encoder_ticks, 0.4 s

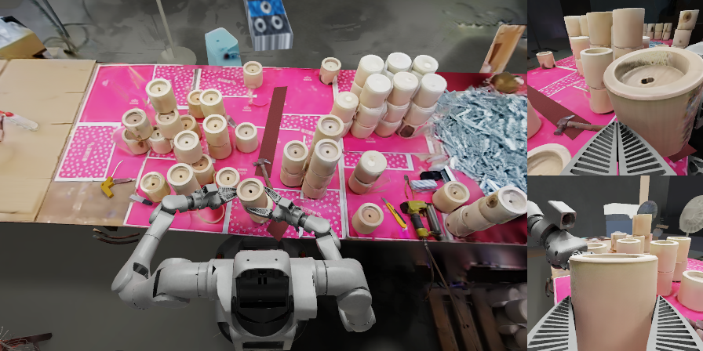R joints -94 -19 -8 -110 4 -4 43, 432 21 248, 54 80 -26, 83 -56 -1, 118. L joints 78 48 14 -97 -23 2 -49, 475 102 231, 39 -81 -44, -91 -41 -4, 0. Camera -133 3 1525, 47 -1 -88, -2 -100 0
976,1833,1962,800,2094,2000,2532,118,2932,2589,2202,949,1790,2073,1491,0

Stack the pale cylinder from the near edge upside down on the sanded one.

975,1825,1984,809,2120,2024,2553,114,2910,2562,2226,966,1791,2063,1478,0
